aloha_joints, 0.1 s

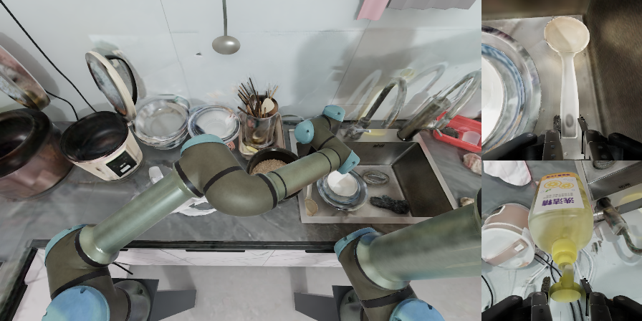R joints 20 -88 78 -108 -62 -40, 442 -827 688, 58 -23 -78, 38 93 1, 36. L joints 34 -16 31 -94 -102 -49, 522 -291 84, -30 7 -95, 10 99 4, 20. Camera 68 -4 943, 51 3 -86, 3 -100 -2
[0.585, -0.271, 0.550, -1.633, -1.786, -0.851, 0.23, 0.342, -1.543, 1.363, -1.886, -1.089, -0.699, 0.41]

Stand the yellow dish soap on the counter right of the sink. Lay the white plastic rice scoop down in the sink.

[0.590, -0.202, 0.459, -1.582, -1.798, -0.839, 0.00, 0.338, -1.548, 1.549, -2.068, -1.088, -0.702, 0.00]
